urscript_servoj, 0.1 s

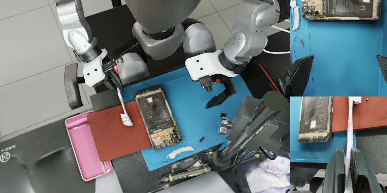R joints 57 -21 -8 -30 47 22 18, 77 -191 24, 68 24 -70, -16 -88 -46, 6. L joints -75 32 -68 -20 -41 69 -34, 200 -41 87, -8 -41 -91, -98 17 1, 82. Camera 466 -331 766, -41 22 -89, 48 88 0
servoj([0.9956, -0.3724, -0.1453, -0.5308, 0.8280, 0.3761, 0.3175]) # right
rq_move(235) # right
servoj([-1.3079, 0.5594, -1.1885, -0.3536, -0.7170, 1.2084, -0.5907]) # left
rq_move(2) # left

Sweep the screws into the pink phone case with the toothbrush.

servoj([0.9863, -0.3714, -0.1377, -0.5157, 0.8126, 0.3686, 0.3221]) # right
rq_move(255) # right
rq_move(0) # left
